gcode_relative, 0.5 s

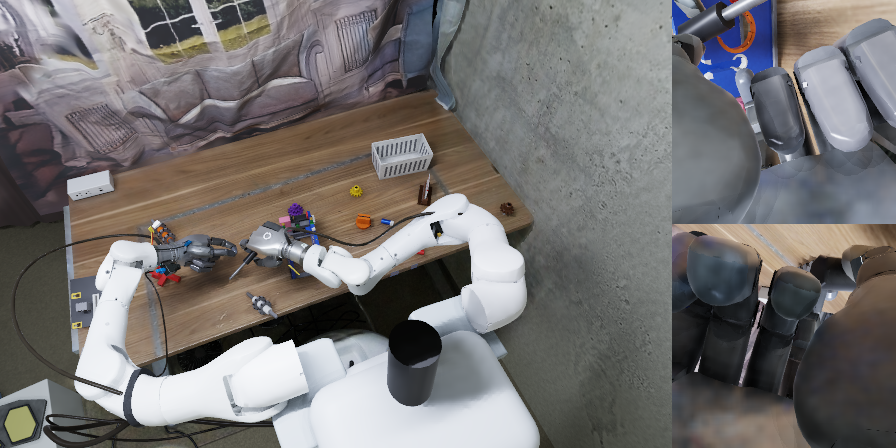R 456 180 161, 34 28 -90, -86 -29 -42, 15, tips -45 -153 229, -44 -177 229, -8 -128 156, 13 -124 144, 20 -139 139. L 475 230 168, -54 -79 -30, 60 -12 -79, 31, tips -54 151 225, -52 189 225, -16 144 139, 0 148 130, 17 150 127. Camera -195 170 1238, 52 -19 -83, -34 -94 0

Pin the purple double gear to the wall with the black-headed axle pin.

T1 G91 G1 X0.0 Y0.0 Z0.0 A0.0 B0.0 C0.0 S0.0
T2 G91 G1 X0.8 Y1.4 Z0.7 A0.1 B-0.1 C0.0 S33.5
